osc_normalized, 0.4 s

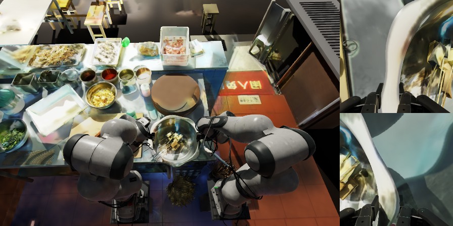R 319 -172 87, -3 35 -94, -6 -94 -35, 36. L 337 171 86, 4 -34 -94, -4 -94 34, 29. Camera -122 49 1249, 50 -1 -87, -3 -100 0

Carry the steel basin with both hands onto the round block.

[-0.003, -0.001, 0.137, 0.000, 0.000, 0.000, 1.00, -0.005, -0.005, 0.137, 0.000, 0.000, -0.014, 1.00]
